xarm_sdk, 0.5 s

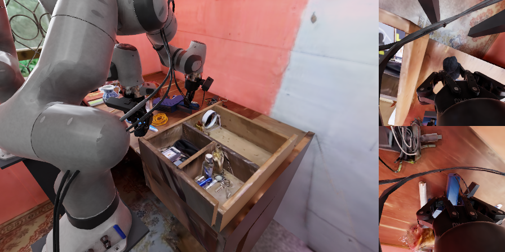R 637 -48 38, -6 14 -99, -92 -40 0, 34. L 308 -65 64, 0 -1 -100, -27 96 -1, 45. Camera -49 -660 538, 62 54 -57, 66 -75 1
right.set_servo_cartesian([636.7, -48.3, 38.4, 179.8, 8.7, -66.3])
right.set_gripper_position(334)
left.set_servo_cartesian([307.5, -65.0, 64.0, -179.6, -0.1, -164.1])
left.set_gripper_position(435)

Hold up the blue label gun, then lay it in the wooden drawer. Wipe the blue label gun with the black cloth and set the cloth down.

right.set_servo_cartesian([635.4, -51.0, 69.7, 179.7, 8.6, -66.5])
right.set_gripper_position(0)
left.set_servo_cartesian([310.6, -41.8, 126.6, -179.8, -0.1, -164.2])
left.set_gripper_position(46)
